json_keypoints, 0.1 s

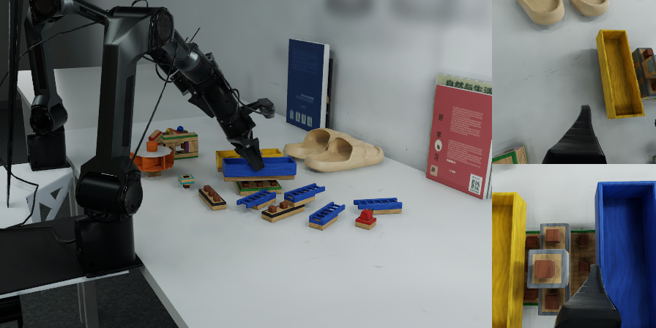R 371 -123 78, 47 -15 -87, -30 -95 1, 52. L 356 81 153, 55 -33 -76, -37 -92 13, 60. Camera -200 -1169 451, 44 84 -30, 89 -46 1
{"right": {"points": [315.2, -105.2, 182.4, 382.0, -89.1, 77.6, 360.5, -157.6, 78.0]}, "left": {"points": [289.6, 120.2, 244.8, 341.2, 43.7, 158.3, 371.0, 117.4, 148.0]}}

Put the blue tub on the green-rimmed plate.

{"right": {"points": [317.5, -103.5, 182.2, 379.7, -106.4, 78.5, 370.8, -136.2, 78.6]}, "left": {"points": [289.6, 120.1, 244.9, 341.2, 43.8, 158.2, 370.9, 117.2, 148.0]}}
